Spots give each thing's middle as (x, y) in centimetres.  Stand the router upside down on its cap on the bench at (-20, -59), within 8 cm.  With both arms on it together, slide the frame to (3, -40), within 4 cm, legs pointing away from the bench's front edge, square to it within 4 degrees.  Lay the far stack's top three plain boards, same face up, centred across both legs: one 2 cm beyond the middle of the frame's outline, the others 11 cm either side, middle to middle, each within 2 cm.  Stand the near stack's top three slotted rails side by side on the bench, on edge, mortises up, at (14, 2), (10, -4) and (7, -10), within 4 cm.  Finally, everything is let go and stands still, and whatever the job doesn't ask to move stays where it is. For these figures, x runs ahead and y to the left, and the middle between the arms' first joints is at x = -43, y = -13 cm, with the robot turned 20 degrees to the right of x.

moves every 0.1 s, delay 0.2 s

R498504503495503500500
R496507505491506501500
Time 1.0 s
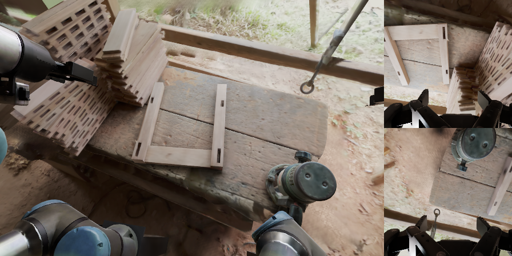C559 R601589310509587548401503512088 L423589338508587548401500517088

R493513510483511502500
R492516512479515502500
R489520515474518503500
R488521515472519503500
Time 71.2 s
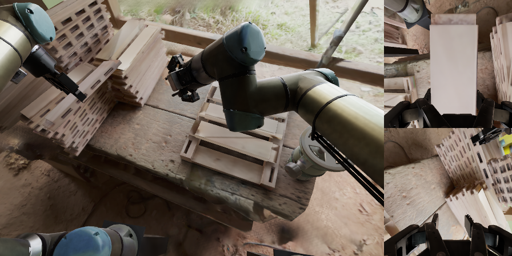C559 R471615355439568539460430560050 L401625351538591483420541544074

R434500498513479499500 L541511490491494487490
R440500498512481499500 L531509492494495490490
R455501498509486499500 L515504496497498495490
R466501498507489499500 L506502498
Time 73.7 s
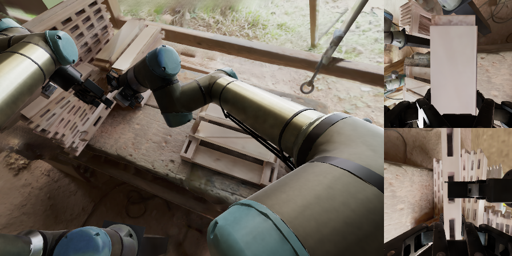C559 R424626362427562530443421525028 L420630347557579477427562530074

L500499500500500500510
L494491503
L487483505
R503511501498499494490 L474476509501501503500
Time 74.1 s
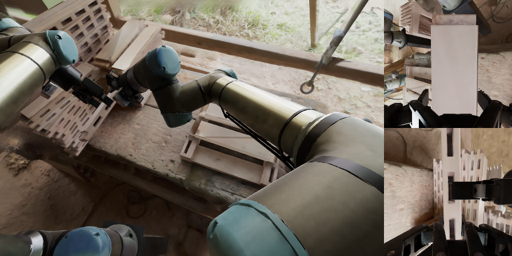C559 R424626361427562529443421525028 L420630347557579477427562530088

R505521503496499489490 L466476511502501505500
R510539505492499479490 L452481516506503512500
R512549507490500474490 L442487518508505516500
R515559507488500468490 L435491520510506520500
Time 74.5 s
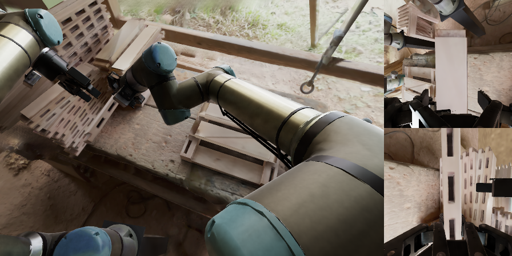C559 R425632362433570527436428527028 L410621350553582478425557532088

R516561508487500467490 L434491520510506521500
R517561508487500466490 L434491520511506521500
R517560508487500467490 L433490520510506521500
R513553505490499474490 L439491518509505519500
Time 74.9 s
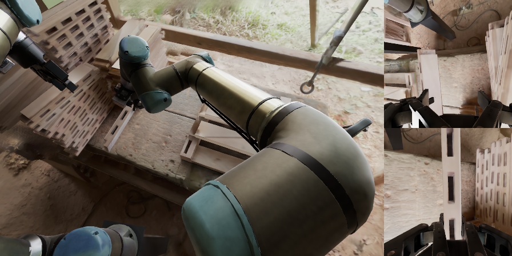C559 R431652365466593514414464536028 L387617358530595486416533544088

R510546504492500481490 L445492517508505517500
R505537502496500490490 L459495512507504512500
R503533501498500494490 L469496509505503509500
R501528500 L485499504502501505500
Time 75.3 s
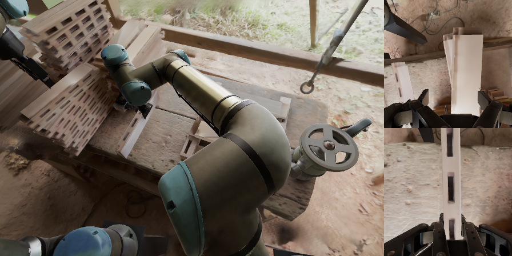C559 R435671367496600501408496538028 L365614364506600497415507552088

R501526499 L493499502
R501516499
R501507499
hold
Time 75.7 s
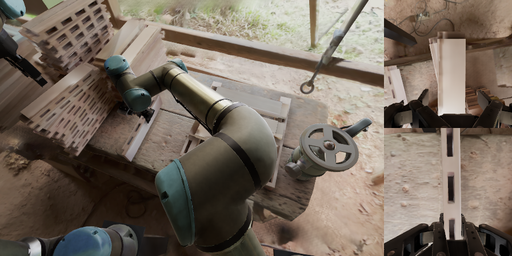C559 R436682367500600500408500538028 L359613366500600500416500554088

hold
R501503499499501500490 L500512500
R500504499499502500490 L501524500
R500505499500503500490 L501538500
R500504500500503500490 L501543501500499500500
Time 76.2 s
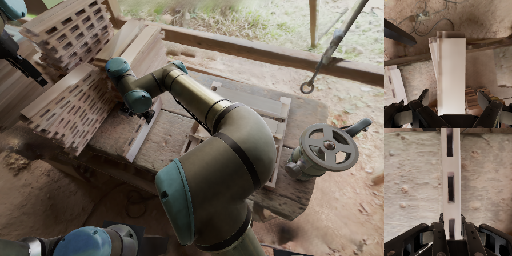C559 R436682367500600500408500539028 L359615366500600500416500554088

R501503499500502500523 L501537501
R500502499500501500523 L501528501
R501502499500500500523 L500518500
R500500500500500500515 L500517500
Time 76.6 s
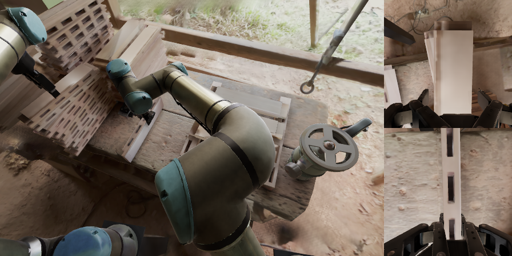C559 R436684367500600500409500541031 L360629367500600500415500553088

L500510500500500500460
L500506500500500500460
L500502500500500500460
L500502499500500500460
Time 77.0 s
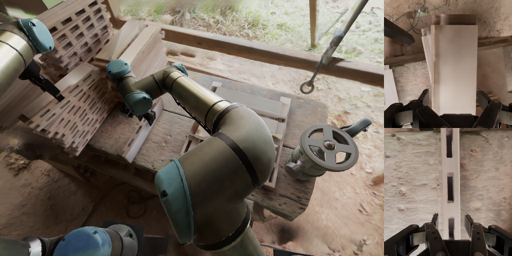C559 R436684367500600500409500541050 L360634367500600500415500553080

L500502499500500500460
L500502499500500500460
hold
hold
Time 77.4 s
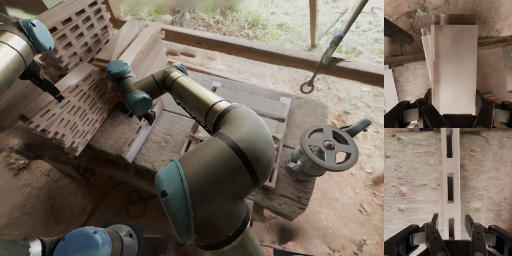C559 R436684367500600500409500541050 L360634367500600500415500553074

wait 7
R500489500 L501491499
R500478500 L502480499
R500457500501500502500 L518474493499500496490
R500444499502500504500 L534477487498500492490
R501433495506499513500 L554487479496500488490
